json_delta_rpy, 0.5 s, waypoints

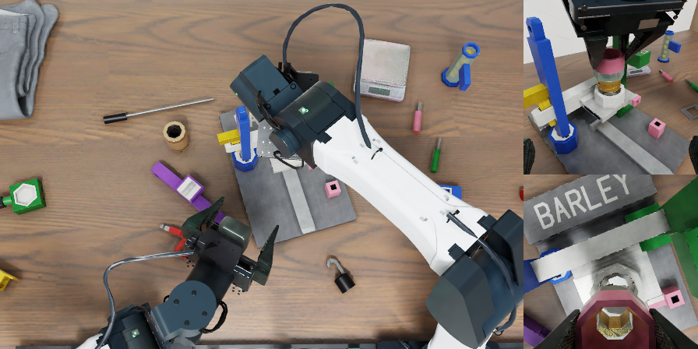R 341 -10 176, 35 -2 -94, -8 -100 -1, 40. L 206 60 190, 86 -47 -20, -48 -88 1, 90. Camera 22 38 925, 33 0 -95, 0 -100 0

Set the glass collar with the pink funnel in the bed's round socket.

{"right": {"position": {"x": 3.4, "y": -2.3, "z": 0.2}, "rotation": {"roll": -0.5, "pitch": -1.5, "yaw": -1.5}, "grip": 0.00}, "left": {"rotation": {"roll": -0.1, "pitch": -0.1, "yaw": 0.0}, "grip": 1.00}}
